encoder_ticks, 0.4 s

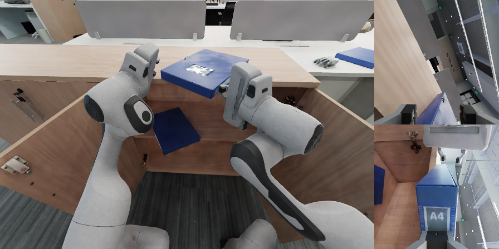R joints 47 -42 -12 -114 -8 159 -45, 371 -61 908, 81 58 -7, 6 4 100, 0. L joints -2 -30 -3 -101 -35 156 10, 459 187 941, 95 -32 -3, -10 -39 91, 44. Camera -59 38 1168, 70 4 -71, 5 -100 0
2584,1568,1910,747,1953,3860,1535,0,2023,1702,2009,894,1653,3819,2158,44

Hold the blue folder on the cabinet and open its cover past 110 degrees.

2584,1568,1909,747,1953,3860,1535,0,2016,1734,2008,926,1654,3843,2173,44
